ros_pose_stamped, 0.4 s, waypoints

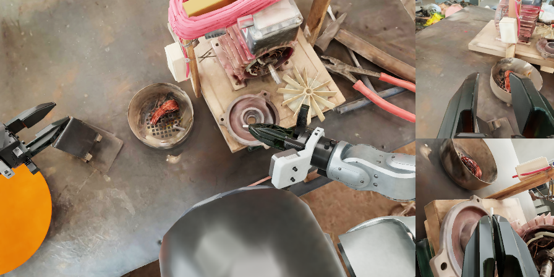R 205 -93 106, 65 66 -38, 66 -24 71, 1. L 309 197 170, 42 -87 -25, -89 -45 7, 28. Camera 114 22 670, 18 -6 -98, -31 -95 0
right_pose: {position: {x: 0.2055, y: -0.0927, z: 0.1062}, orientation: {x: 0.555, y: 0.616, z: 0.558, w: 0.023}}
right_gripper: {position: 0.0015}
left_pose: {position: {x: 0.3086, y: 0.1973, z: 0.1701}, orientation: {x: 0.685, y: -0.397, z: 0.504, w: 0.345}}
left_gripper: {position: 0.0278}

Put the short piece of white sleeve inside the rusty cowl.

right_pose: {position: {x: 0.2354, y: -0.0366, z: 0.1098}, orientation: {x: 0.388, y: 0.790, z: 0.475, w: 0.033}}
right_gripper: {position: 0.0000}
left_pose: {position: {x: 0.3086, y: 0.1971, z: 0.1701}, orientation: {x: 0.686, y: -0.397, z: 0.503, w: 0.345}}
left_gripper: {position: 0.0283}
